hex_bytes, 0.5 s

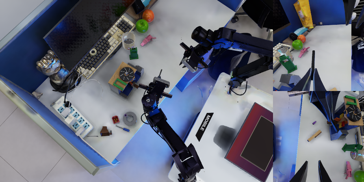R 226 1097 443, -57 77 -29, -74 -33 58, 17. L 110 1134 386, 25 21 94, 93 20 -30, 5. Camera 1332, 0 96 27, 100 0 0

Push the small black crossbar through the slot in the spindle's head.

7AE6EBA9D4838F9A8CC557F962B72EB7C69C5CFFFF
